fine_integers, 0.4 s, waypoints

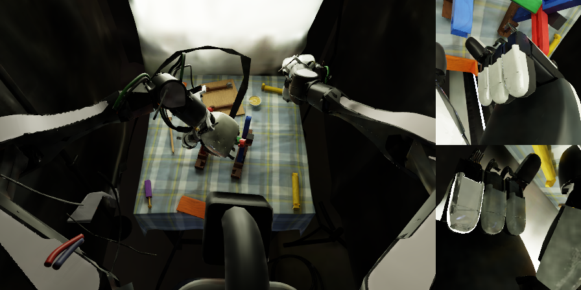R 591 -194 65, 10 40 -91, -97 23 -1, 23, tips 45 97 67, 46 48 72, 24 75 6, 38 73 -9, 50 73 -26. L 351 82 115, -25 41 -88, -8 -91 -41, 26, tips 38 -98 72, 39 -46 74, 23 -73 11, 38 -73 -4, 48 -73 -18. Camera -12 25 755, 50 1 -86, 3 -100 1
59101,-19413,6464,-17234,21842,3572,2271,4458,9691,6691,4583,4779,7198,2389,7546,556,3817,7286,-876,4965,7268,-2599,35108,8184,11460,-26907,357,3600,2557,3803,-9807,7185,3888,-4573,7392,2293,-7270,1126,3816,-7255,-353,4759,-7308,-1830

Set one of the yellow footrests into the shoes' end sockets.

64355,-20904,4976,-17962,22839,2316,2828,4459,9626,6675,4579,4837,7179,2389,7546,555,3816,7286,-878,4962,7267,-2602,35204,8057,11620,-26961,359,3547,3176,3805,-9776,7181,3889,-4578,7390,2297,-7271,1133,3818,-7256,-351,4759,-7308,-1830
